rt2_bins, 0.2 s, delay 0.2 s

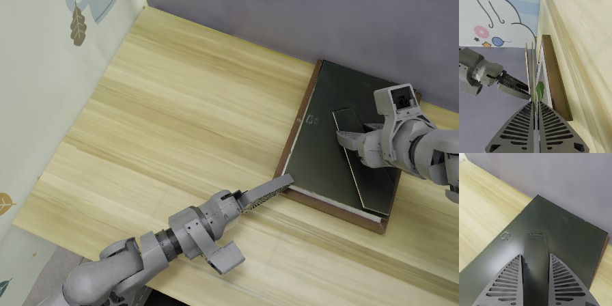R 593 -216 78, 40 32 -86, 62 -78 1, 49. L 449 -125 59, 80 -60 -9, -7 6 -100, 6. Camera 190 -117 831, 33 14 -93, 40 -92 0

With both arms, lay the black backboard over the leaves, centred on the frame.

0 128 128 128 128 128 128 236 128 128 128 128 128 128 209
